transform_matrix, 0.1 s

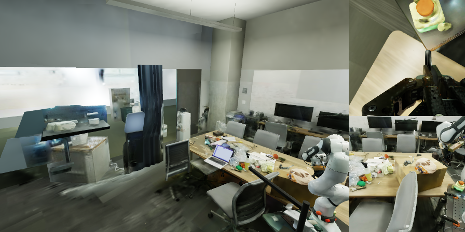R 262 -279 190, -44 -3 -90, 47 84 -26, 8. Camera -878 1262 1215, 96 -12 -26, -12 -99 0
matrix: -0.764 0.469 -0.442 0.262 0.537 0.843 -0.035 -0.279 0.356 -0.264 -0.896 0.190; gripper: 0.008

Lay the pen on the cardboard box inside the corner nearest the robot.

matrix: -0.707 0.531 -0.467 0.286 0.600 0.800 0.001 -0.327 0.374 -0.280 -0.884 0.184; gripper: 0.000
